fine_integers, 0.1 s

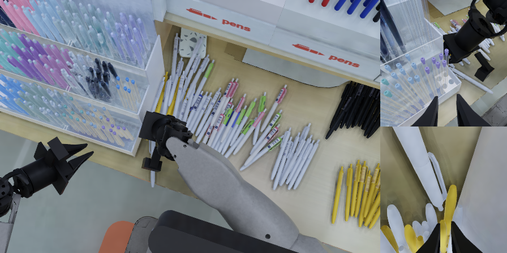R 397 230 25, 30 39 -87, -12 92 37, 12. L 255 328 181, 71 -49 -50, -57 -82 -1, 20. Camera 154 53 1193, 22 7 -97, 32 -95 0
39741,23002,2467,-896,27603,5621,1210,25549,32823,18144,23802,-7488,13759,1984

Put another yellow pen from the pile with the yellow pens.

39771,22839,2241,-861,27644,5518,1145,25652,32972,18344,23784,-7458,13810,2071
